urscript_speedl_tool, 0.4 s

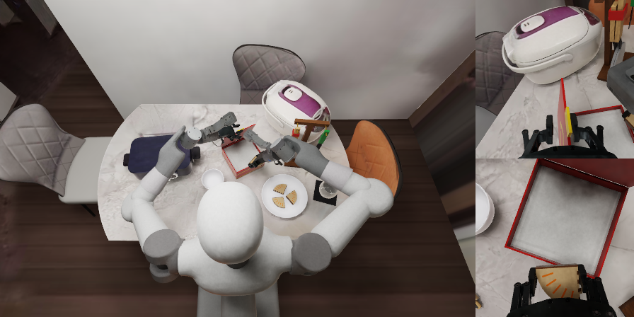R 75 1065 554, -37 88 29, 62 0 78, 54. L -4 948 657, 73 46 51, 45 24 -86, 23. Camera 1202, -1 88 47, 100 1 0

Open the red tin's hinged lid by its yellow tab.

speedl(in_tool([0.098, -0.027, 0.085, -0.33, 0.00, 0.60]), a=5) # right
rq_move(77) # right
speedl(in_tool([-0.030, -0.159, 0.016, -0.36, 0.01, -0.67]), a=5) # left
rq_move(174) # left
